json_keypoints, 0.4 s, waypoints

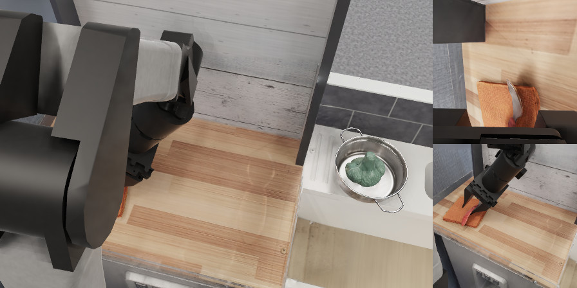R 271 118 27, 1 59 -81, 4 -81 -59, 26. Camera -12 -128 603, 55 14 -82, 25 -97 0
{"arm": {"points": [269.9, 47.8, 123.7, 269.6, 136.8, 40.0, 271.6, 100.0, 13.2]}}

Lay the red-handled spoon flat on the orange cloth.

{"arm": {"points": [255.9, 23.4, 141.2, 254.4, 114.5, 58.9, 256.7, 73.1, 29.0]}}
